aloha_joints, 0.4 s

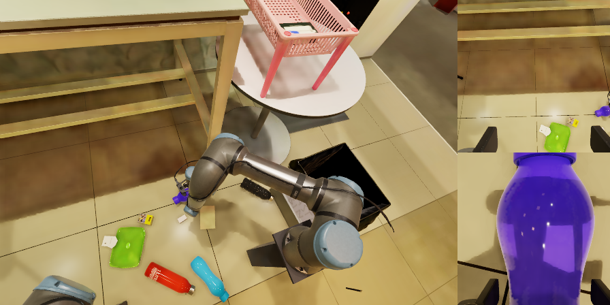R joints -49 -193 -72 -6 89 -63, 501 -138 41, 1 0 -100, 97 24 0, 87. L joints -46 -53 -110 -86 72 41, 371 439 1053, 48 0 -88, -2 -100 -1, 88. Camera 86 -14 1394, 40 -29 -87, -34 -93 15
[-0.806, -0.931, -1.914, -1.504, 1.258, 0.719, 1.00, -0.859, -3.375, -1.256, -0.105, 1.553, -1.107, 1.00]

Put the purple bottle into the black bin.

[-0.806, -0.931, -1.914, -1.504, 1.258, 0.719, 1.00, -0.860, -3.386, -1.242, -0.109, 1.553, -1.107, 1.00]
